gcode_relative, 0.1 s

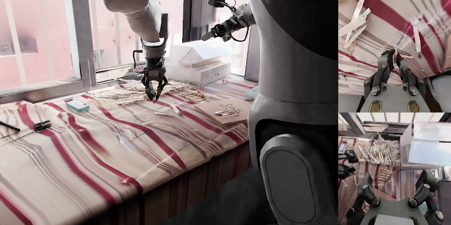R 459 -243 224, 82 13 -56, 14 -99 -3, 121. L 446 50 48, 0 -1 -100, -73 -69 1, 4. Camera -286 621 397, 69 -60 -40, -65 -76 1

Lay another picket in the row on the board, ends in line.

T2 G91 G1 X-10.4 Y-9.6 Z-0.8 A0.2 B0.4 C-3.3 S0.0
